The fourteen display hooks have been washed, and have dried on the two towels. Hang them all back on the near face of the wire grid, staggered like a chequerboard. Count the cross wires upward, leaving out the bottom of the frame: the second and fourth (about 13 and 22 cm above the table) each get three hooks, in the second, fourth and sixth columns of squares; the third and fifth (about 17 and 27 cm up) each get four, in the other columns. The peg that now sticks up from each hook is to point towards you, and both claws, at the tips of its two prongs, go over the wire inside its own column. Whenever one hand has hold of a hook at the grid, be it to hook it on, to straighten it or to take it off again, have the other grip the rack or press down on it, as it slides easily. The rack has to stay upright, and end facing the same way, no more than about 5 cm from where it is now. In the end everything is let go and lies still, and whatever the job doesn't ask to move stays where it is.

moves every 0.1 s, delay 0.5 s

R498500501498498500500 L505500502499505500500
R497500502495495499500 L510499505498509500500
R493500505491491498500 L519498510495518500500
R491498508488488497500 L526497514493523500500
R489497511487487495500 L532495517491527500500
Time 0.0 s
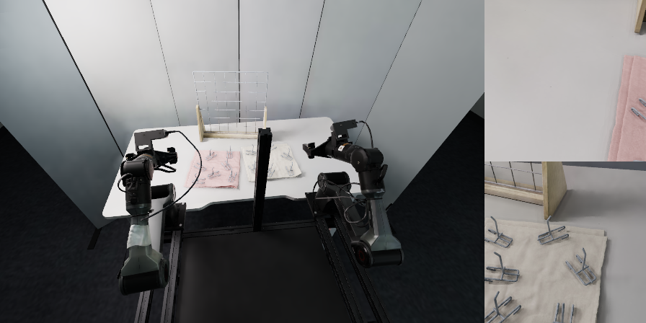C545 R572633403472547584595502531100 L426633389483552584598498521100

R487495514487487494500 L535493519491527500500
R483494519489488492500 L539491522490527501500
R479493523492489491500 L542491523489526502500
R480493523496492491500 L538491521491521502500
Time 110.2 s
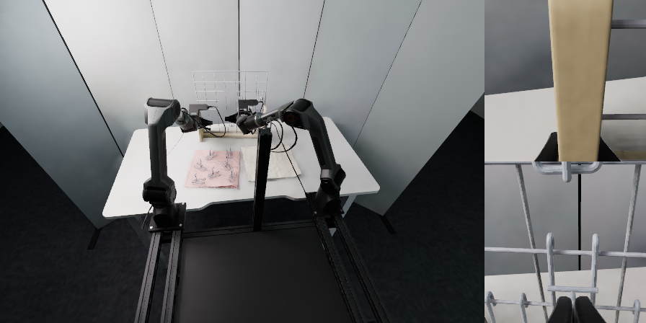C545 R501657490491537592600502508002 L445670496502549587600498498011

R504505499
R504505499
R504505499
R504505499
R504505499
R504505499
R504505500
R504505500
R503505499
R503504500
R503504500
R503504499
R503505499
R503504500
R503504500500501498529
R503504500500501498529
R503504500500500498520
R502503500
R502502500
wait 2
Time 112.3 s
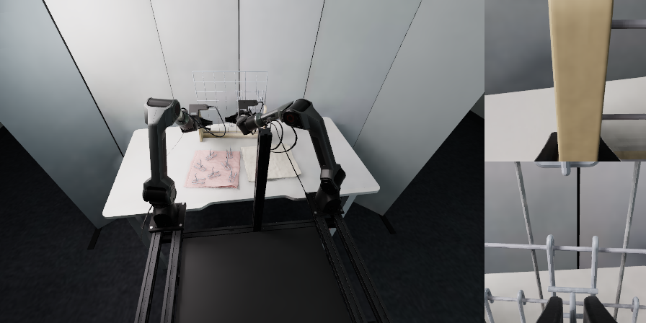C545 R502657490492537592600501508027 L445670496502549587600498498011

R501499494
R500498486
R501495474 L500500500500500500520
R499489464 L500500500500500500520
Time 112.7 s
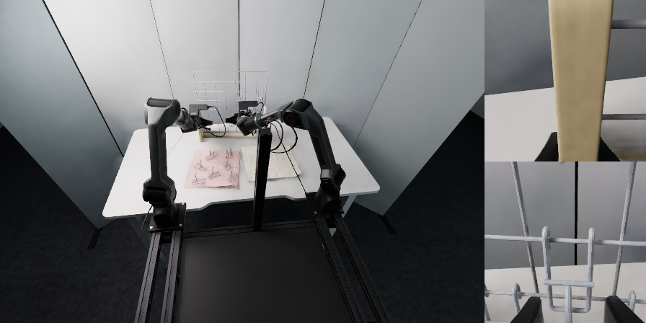C545 R502658490492538592600500508030 L445670496502549587600498498011

R516495465501502501500 L500499500500499499515
R535503471501504501500 L500498501500497495500
R551513485500506501500 L499497494500497494500
R558516497501506501500 L498495487500497494500
R555515504501506501500 L498492474501496494500
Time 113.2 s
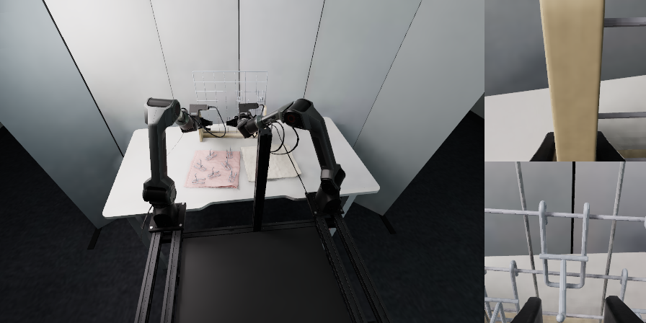C545 R503659483492538592600498509030 L445670496502549587600504495028

R551513506501505502500 L499484467503496494500
R539510509501504502500 L505482461497501496500
R531509512501503502500 L513482458490506497500
R518506515 L521488463481512500500
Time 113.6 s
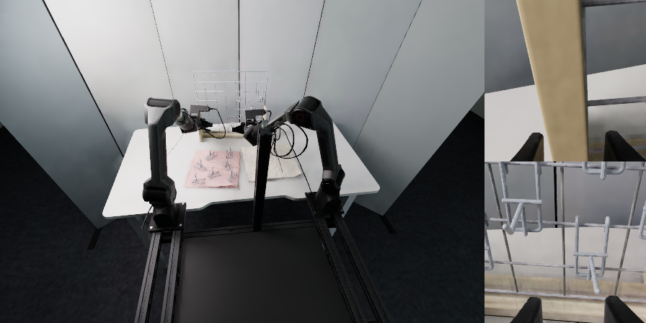C545 R516663475496540592600497505030 L445673493503552585600504494030

R510506515 L526495467474515504500
R504505510 L527499471471517508500
R500503506 L527497475472517511500
R498501504 L526495477473517513500
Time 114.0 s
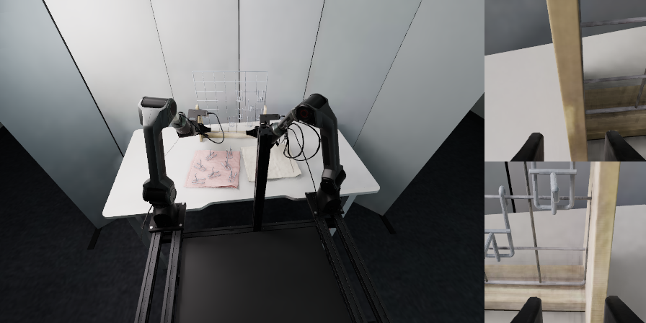C545 R531668477501540591600498500030 L446670480505557582599505491030

R498500503 L525495477473516515500
R498500503 L523498477473515518500
R498500502 L522502476473514520500
R498500502 L518505476475511520500
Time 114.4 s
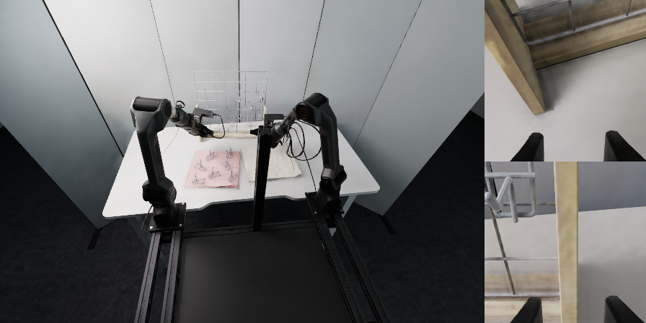C545 R534670480502540592600498499030 L454671470513581558594509467030

R498500503 L514506477477509519500
R498500503 L507509478481504516500
R498500502 L502511478484501513500
R498500502 L499512482489498508500
